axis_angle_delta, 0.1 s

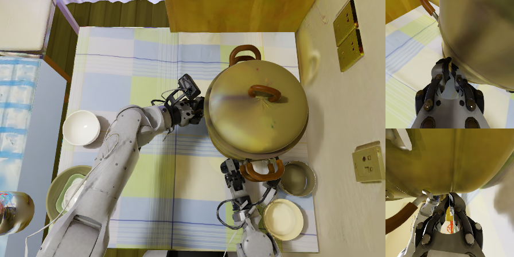R 413 -96 82, 97 25 -4, -2 -5 -100, 0. L 582 -29 106, 38 -81 -44, -84 -50 19, 0. Camera 303 -4 853, 27 3 -96, 0 -100 -3

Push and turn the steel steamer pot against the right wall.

right position: -1.2 -0.3 0.0; rotation: -0.88 -0.11 -0.47 5.1
left position: -1.2 1.5 0.1; rotation: 0.00 -0.98 -0.18 3.0
